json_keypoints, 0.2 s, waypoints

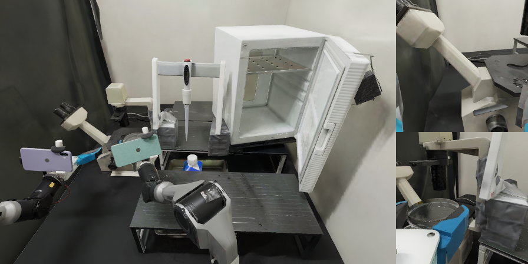R 516 47 98, 94 35 -1, 35 -94 1, 92. L 524 274 68, 100 -5 -4, -5 -100 -7, 116. Camera -171 -187 599, 83 -3 -56, -4 -100 0
{"right": {"points": [403.6, 4.4, 98.9, 495.9, 99.5, 97.2, 535.7, -5.7, 98.6]}, "left": {"points": [403.9, 280.2, 72.4, 520.2, 206.4, 63.0, 527.2, 342.3, 72.3]}}

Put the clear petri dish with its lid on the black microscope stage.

{"right": {"points": [411.2, 17.1, 92.9, 502.7, 111.2, 89.1, 542.4, 12.1, 91.7]}, "left": {"points": [403.7, 279.9, 72.0, 519.8, 205.9, 62.6, 527.1, 341.8, 72.3]}}
